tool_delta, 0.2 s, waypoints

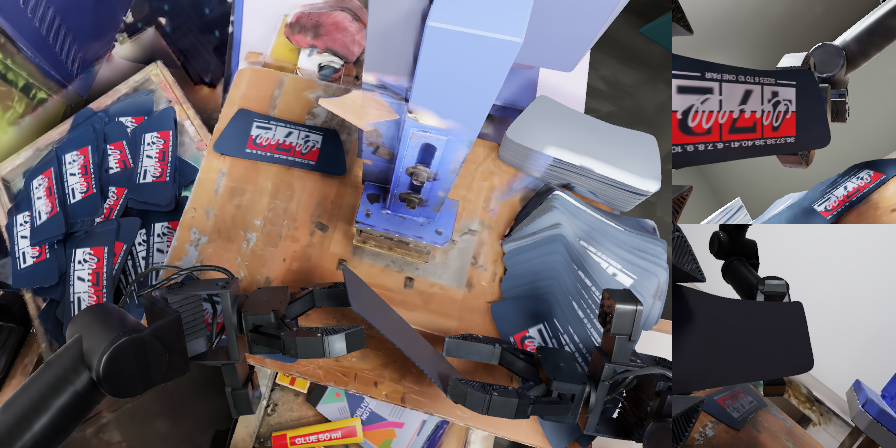R 130 692 52, -99 4 16, 12 80 58, 86. L 51 663 109, 99 -15 2, 11 81 58, 103. Camera 841, 0 95 32, 100 0 0

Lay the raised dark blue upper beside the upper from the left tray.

R500500500500500500497 L499499505500499501485
